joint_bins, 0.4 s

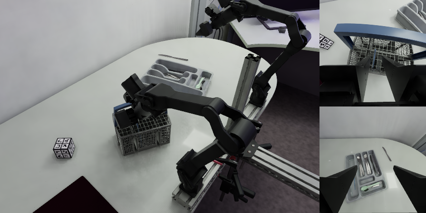R joints 0 70 74 -44 0 1, 353 -293 314, 76 1 -65, 0 -100 -1, 86. L joints -2 64 46 -37 12 15, 289 253 175, 56 -23 -80, -35 -94 2, 26. Camera -181 690 788, 48 -58 -66, -77 -64 0

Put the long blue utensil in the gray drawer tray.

128 128 128 128 128 128 255 127 133 125 136 127 127 78
